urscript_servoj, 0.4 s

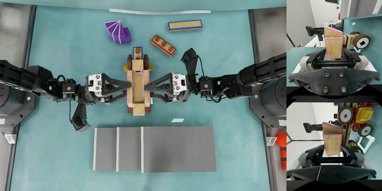R joints -3 19 54 -7 -74 93, -1 -16 122, -6 100 0, -1 0 -100, 63. L joints -1 18 60 -3 -80 90, 8 49 122, 4 -100 2, -1 -2 -100, 63. Camera -131 8 668, 21 -1 -98, 0 -100 1
servoj([-0.0464, 0.3395, 0.9404, -0.1221, -1.2856, 1.6162]) # right
rq_move(14) # right
servoj([-0.0098, 0.3083, 1.0558, -0.0566, -1.3878, 1.5694]) # left
rq_move(14) # left

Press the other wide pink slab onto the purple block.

servoj([-0.0431, 0.3386, 0.9426, -0.1177, -1.2863, 1.6152]) # right
rq_move(0) # right
servoj([-0.0164, 0.3105, 1.0628, -0.0540, -1.3919, 1.5573]) # left
rq_move(0) # left
